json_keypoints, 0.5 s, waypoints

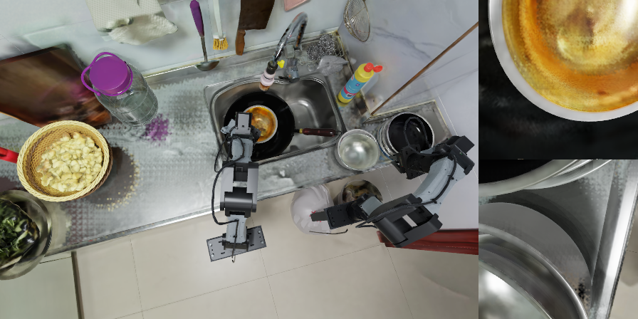R 143 -377 141, 37 9 -93, -92 -10 -37, 18. L 388 64 -1, 30 -34 -89, 60 -66 45, 25. Camera 56 207 1085, 23 -6 -97, -25 -97 0
{"right": {"points": [99.5, -388.4, 252.5, 160.8, -375.5, 148.5, 126.1, -379.4, 134.4]}, "left": {"points": [352.2, 104.7, 106.1, 401.3, 49.1, 9.1, 374.4, 79.1, -11.3]}}

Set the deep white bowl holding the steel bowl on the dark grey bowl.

{"right": {"points": [117.4, -346.5, 283.7, 166.5, -326.4, 174.4, 131.9, -338.8, 163.3]}, "left": {"points": [333.9, 165.5, 177.9, 369.3, 99.8, 81.2, 351.8, 136.6, 60.6]}}
